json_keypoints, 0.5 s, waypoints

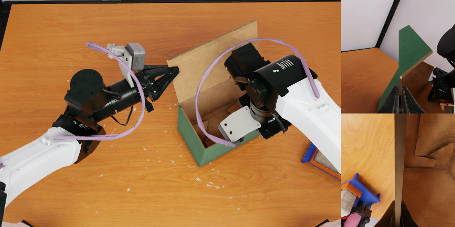R 277 -205 148, 14 -22 -96, 88 47 2, 3. L 348 1 251, 48 -88 0, -79 -43 45, 2. Camera -7 -6 850, 40 2 -92, 0 -100 -2
{"right": {"points": [259.8, -178.2, 264.1, 267.2, -210.0, 148.0, 287.1, -199.2, 148.5]}, "left": {"points": [290.6, 106.3, 250.7, 338.9, -4.0, 255.8, 356.6, 5.5, 245.8]}}

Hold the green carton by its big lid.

{"right": {"points": [260.9, -178.0, 262.8, 261.0, -213.5, 146.8, 293.1, -196.2, 147.2]}, "left": {"points": [291.8, 106.1, 247.8, 340.1, -4.1, 252.3, 355.8, 4.3, 243.2]}}
